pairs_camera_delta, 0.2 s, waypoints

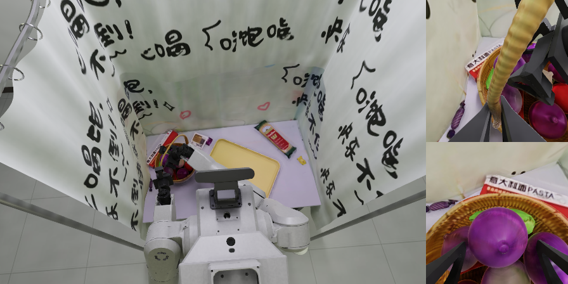R -269 102 1517, -61 25 75, 19 -88 44, 89. L -289 175 1433, -23 -50 84, 96 -25 12, 11. Camera 1492, -2 -47 -88

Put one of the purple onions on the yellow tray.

R: position x=-8 y=+1 z=+3 rotation rx=-0.1 ry=+0.3 rz=-0.7 | L: position x=+0 y=+0 z=+0 rotation rx=-0.1 ry=+0.0 rz=-0.1 grip=-5
